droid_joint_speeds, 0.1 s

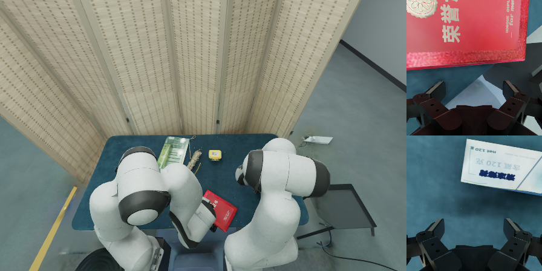R joints 8 11 -20 -155 -9 167 29, 403 -353 49, 2 -11 -99, -98 -21 0, 85. L joints -34 14 -35 -156 -119 174 37, 134 -60 21, -10 -33 -94, -48 -81 34, 85. Camera -112 -48 1077, 65 3 -76, 6 -100 0

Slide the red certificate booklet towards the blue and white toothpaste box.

[0.00, 0.00, 0.00, 0.00, 0.00, 0.00, 0.00, 0.00, 0.07, 0.02, -0.04, 0.03, 0.17, 0.02, -0.13, 0.00]
